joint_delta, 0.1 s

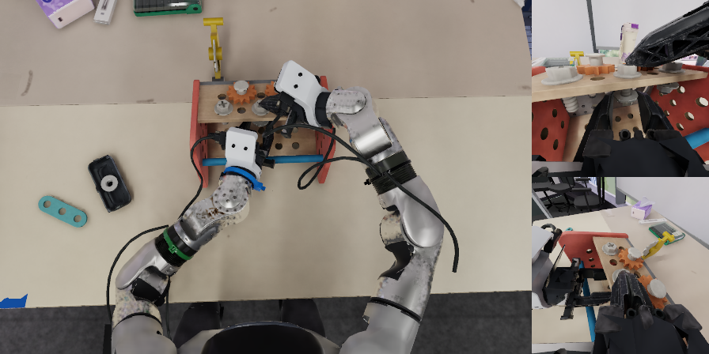R joints -83 -43 56 35 52 26 49, 414 -17 171, 31 81 -50, 93 -36 0, 0. L joints -44 21 -39 -5 -51 22 40, 401 -9 124, 94 -29 -19, -28 -96 10, 32. Camera 103 -6 847, 26 -1 -97, -2 -100 1

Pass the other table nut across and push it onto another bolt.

R500500500500500500500500 L500494497508524470495468
